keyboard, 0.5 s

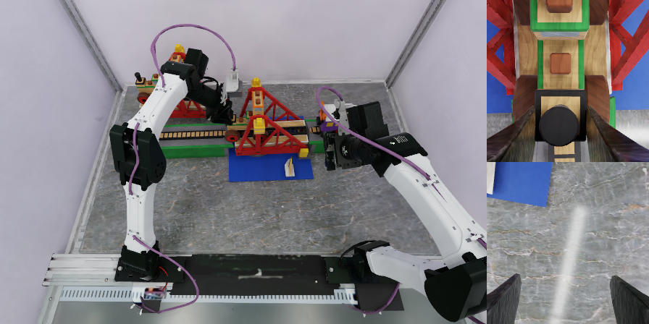R 244 668 377, -10 82 56, 99 0 17, 60. L -64 689 554, 76 65 0, -1 1 -100, 31. Camera 850, -3 87 49, 100 3 0

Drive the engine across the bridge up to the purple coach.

L> d23 x14
